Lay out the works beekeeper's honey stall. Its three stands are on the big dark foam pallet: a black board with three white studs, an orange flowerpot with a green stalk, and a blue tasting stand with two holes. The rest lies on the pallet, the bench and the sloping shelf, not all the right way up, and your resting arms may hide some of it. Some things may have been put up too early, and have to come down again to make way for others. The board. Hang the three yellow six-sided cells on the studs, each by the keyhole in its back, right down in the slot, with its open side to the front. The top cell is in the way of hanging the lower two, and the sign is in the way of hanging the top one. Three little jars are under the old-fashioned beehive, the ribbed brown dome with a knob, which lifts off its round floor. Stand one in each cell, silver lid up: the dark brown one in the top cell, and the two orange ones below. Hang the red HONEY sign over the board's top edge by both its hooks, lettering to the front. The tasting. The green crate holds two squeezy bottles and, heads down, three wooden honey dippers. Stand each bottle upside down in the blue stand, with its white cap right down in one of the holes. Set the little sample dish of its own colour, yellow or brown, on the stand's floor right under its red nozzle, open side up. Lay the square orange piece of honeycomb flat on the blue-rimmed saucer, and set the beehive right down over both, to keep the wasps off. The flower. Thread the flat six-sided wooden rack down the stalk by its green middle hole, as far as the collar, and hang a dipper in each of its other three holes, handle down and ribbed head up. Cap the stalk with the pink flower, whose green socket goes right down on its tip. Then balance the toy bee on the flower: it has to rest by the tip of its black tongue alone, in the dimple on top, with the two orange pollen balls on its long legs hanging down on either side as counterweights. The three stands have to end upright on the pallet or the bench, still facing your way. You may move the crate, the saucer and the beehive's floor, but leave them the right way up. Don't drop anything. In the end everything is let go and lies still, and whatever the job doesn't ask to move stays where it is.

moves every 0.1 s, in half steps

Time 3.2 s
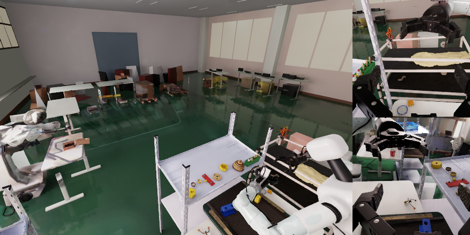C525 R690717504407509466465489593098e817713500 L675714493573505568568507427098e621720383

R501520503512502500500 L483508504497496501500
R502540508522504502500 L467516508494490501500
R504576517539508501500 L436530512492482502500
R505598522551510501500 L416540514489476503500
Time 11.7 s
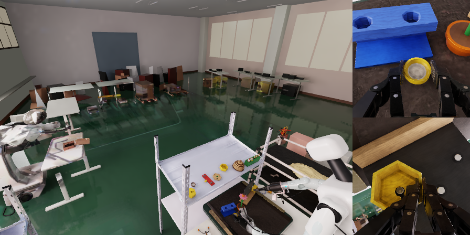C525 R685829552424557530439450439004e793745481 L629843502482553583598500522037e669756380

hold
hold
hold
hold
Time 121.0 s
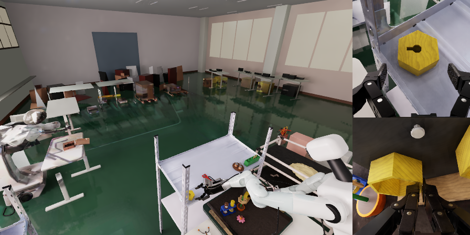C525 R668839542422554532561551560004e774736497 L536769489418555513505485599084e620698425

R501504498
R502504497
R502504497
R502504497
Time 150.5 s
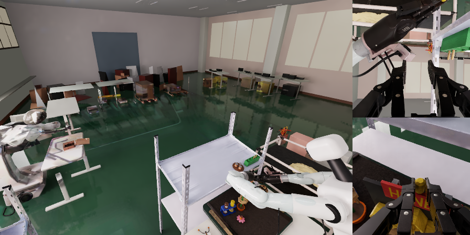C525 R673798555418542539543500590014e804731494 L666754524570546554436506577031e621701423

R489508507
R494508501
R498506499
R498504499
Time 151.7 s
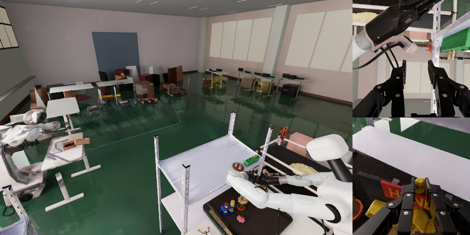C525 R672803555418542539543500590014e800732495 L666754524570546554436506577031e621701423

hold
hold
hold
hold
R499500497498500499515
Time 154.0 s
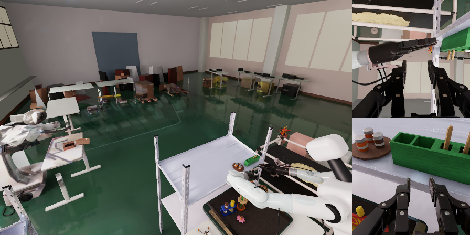C525 R697774578421520557558496581026e817726489 L666754524570546554436506577031e621701423

R544430572510514514500
R542434569510512514500
R532450551508508510500
R522468533506506506500
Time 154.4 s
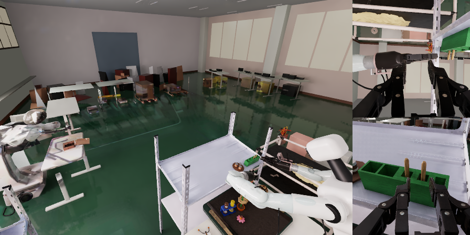C525 R704762589424510564564496577026e818725489 L666754524570546554436506577031e621701423

R509486515e499508494
R505494508
hold
hold
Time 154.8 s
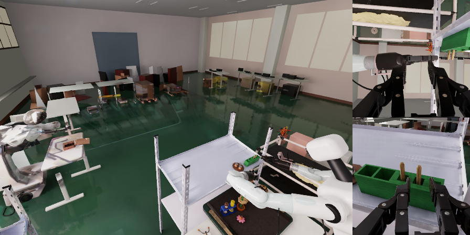C525 R705761590424509565565496576026e817726489 L666754524570546554436506577031e621701423

hold
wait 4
R492500509500498500500 L497502517508498503500
R483500516 L492504532517496506500
R472496523503494499500 L493510545530490509500
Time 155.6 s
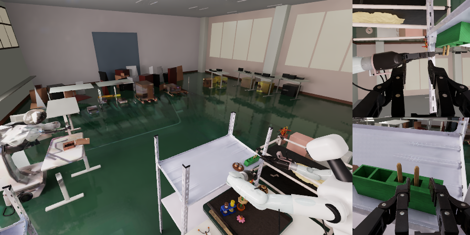C525 R703762593424510564564497577026e815726492 L664753530567543560435496576031e621704421

R463498526502492501500 L494516551539488513500
R465498530503494499500 L500522531532488513500
R462500523 L505526515521488508500
R472500515 L511518509521490508500
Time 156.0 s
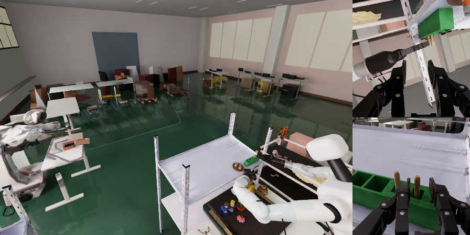C525 R697762599422509562562496579026e807724498 L664755537558533574430473567031e621715409

R481498507 L510518511522490509500
R493498503502500501474 L517518511530486516505
R496498500502500501474 L523522512537480520505
R498498499500500500484 L530530509535480519500
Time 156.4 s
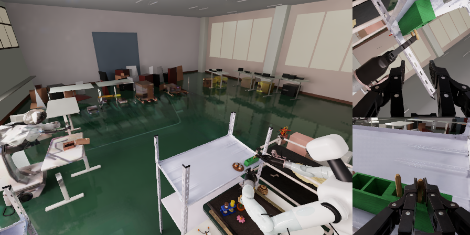C525 R695762599422509562562496579008e805725499 L665755542545521587430447548035e627728399

R500498500500500500493 L532536508530480516500
R500498500500500500493 L531526507520486510500
R500498500500500500493 L527520505512490503500
R500490500 L516506505506496501500e540534497
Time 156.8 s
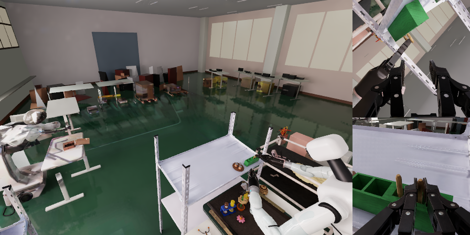C525 R695762599422509562562496579008e806725499 L668759544535512593432435534035e639741394

R502484501 L511504502
R502470501 L509498501
R500462500 L504500500
R501456498
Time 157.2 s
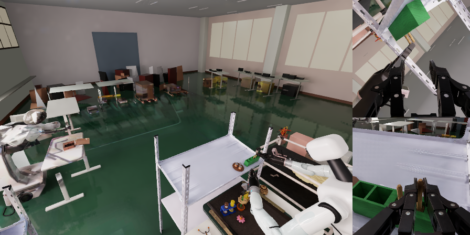C525 R695757599422509562562496579008e808723499 L668759544535511593431436534035e641743394

R505454496
R505452496
R505456496
R506462494
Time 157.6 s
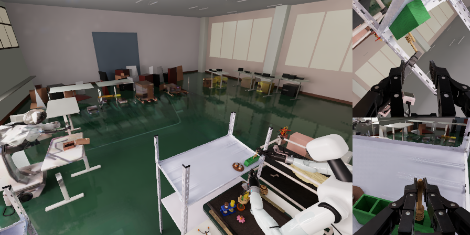C525 R696747598422509562562496579008e814719498 L669759544535511593431436534035e641743394

R507468493
R521488485495500508493
R534502479489498517493
R534512472486496522493
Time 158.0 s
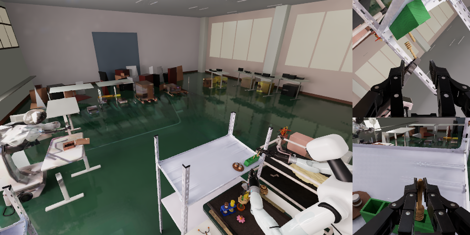C525 R699744595421506561561503579008e817717496 L669759544535511593431436534035e641743394

R524510465487494525493
R515510460486494527493
R514512462483494527493
R481514439474490538493
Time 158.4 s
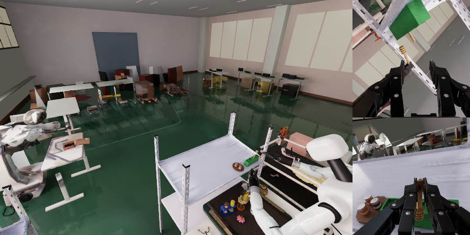C525 R703746587418496558554527579008e817721493 L669759544535511593431436534035e641743394

R451516420468486548493
R424518410467482550493
R421518418470482545493e418578480
R427512424472480541493e414568479
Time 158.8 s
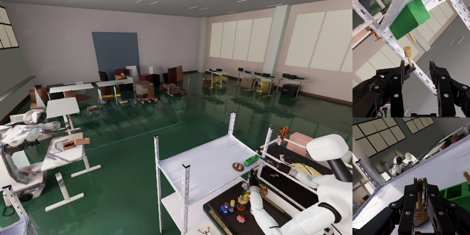C525 R691748571416480551530560574008e805734490 L669759544535511593431436534035e641743394

R437512430475480536493
R458506450483486527493
R469504459487488520493
R485500479494494510493
